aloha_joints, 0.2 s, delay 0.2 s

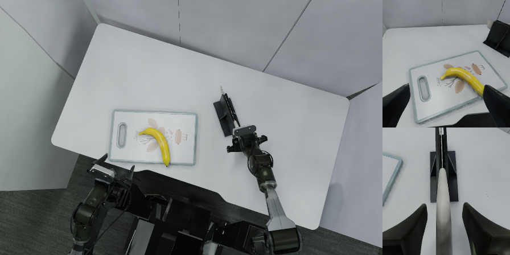R joints 28 96 -58 9 24 -16, 359 -101 140, 46 32 -83, 59 -81 1, 46. L joints 0 0 -27 -2 62 4, 110 289 235, 83 -6 -55, -8 -100 -2, 100. Camera 127 20 1437, 15 5 -99, 32 -95 0
[-0.008, 0.002, -0.469, -0.040, 1.091, 0.070, 1.00, 0.495, 1.677, -1.018, 0.159, 0.417, -0.281, 0.46]

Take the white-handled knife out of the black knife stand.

[-0.008, 0.002, -0.469, -0.040, 1.091, 0.070, 1.00, 0.499, 1.698, -1.016, 0.175, 0.387, -0.293, 0.26]
